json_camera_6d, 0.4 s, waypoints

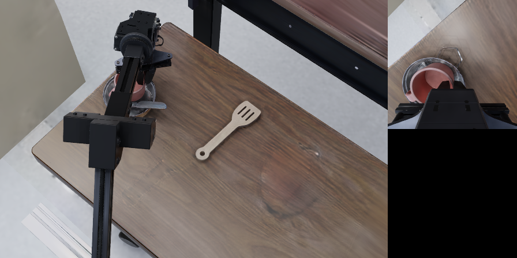R -93 -99 1015, -8 45 89, 97 -16 17, 7. Camera 922, 0 -45 -89
{"arm": {"position": [-0.093, -0.099, 1.015], "rotation": [-0.221, -0.878, 0.424, 0.972, -0.161, 0.173], "gripper": 0.007}}

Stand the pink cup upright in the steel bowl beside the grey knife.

{"arm": {"position": [-0.093, -0.093, 1.025], "rotation": [-0.220, -0.876, 0.429, 0.971, -0.156, 0.179], "gripper": 0.000}}
